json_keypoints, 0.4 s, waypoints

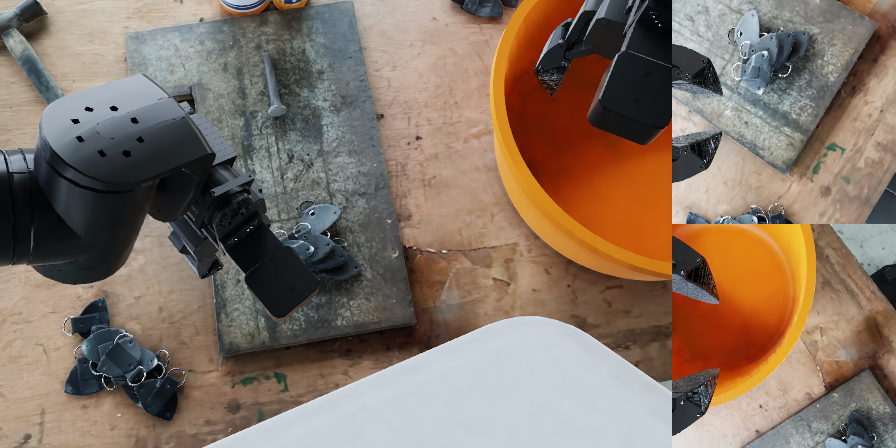R 420 -281 213, 0 0 -100, 56 83 0, 67. L 374 87 78, 0 1 -100, -51 86 1, 33. Camera 144 12 839, 30 -5 -95, -17 -99 0
{"right": {"points": [420.0, -280.6, 333.2, 395.7, -316.8, 213.2, 444.7, -245.1, 213.1]}, "left": {"points": [374.0, 85.7, 197.9, 360.4, 109.4, 78.1, 387.1, 63.9, 77.7]}}

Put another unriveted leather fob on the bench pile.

{"right": {"points": [420.1, -280.5, 333.2, 396.0, -316.3, 213.3, 444.4, -245.4, 213.1]}, "left": {"points": [409.3, 41.8, 192.2, 395.7, 66.0, 72.4, 422.8, 19.5, 72.0]}}
